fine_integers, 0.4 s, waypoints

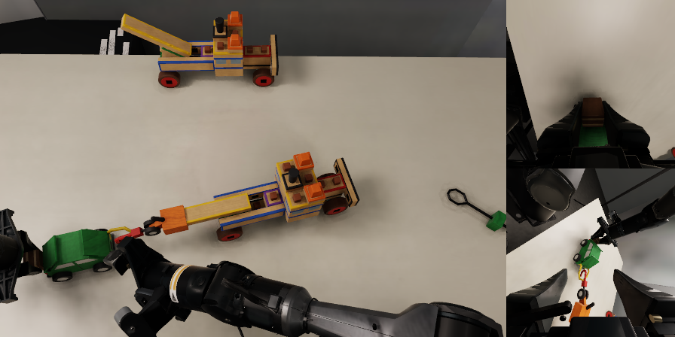R 150 194 179, 24 76 -60, 51 43 74, 77. L 203 413 50, 6 -19 -98, 97 26 1, 32. Camera 9 5 865, 43 -1 -90, 0 -100 1
14976,19430,17860,-9142,-26324,-13828,7715,20269,41256,5024,18111,23576,-1671,3179

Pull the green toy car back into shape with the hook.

18326,14177,22281,-15645,-19193,-15185,7872,20255,41245,5014,18111,23577,-1678,1902
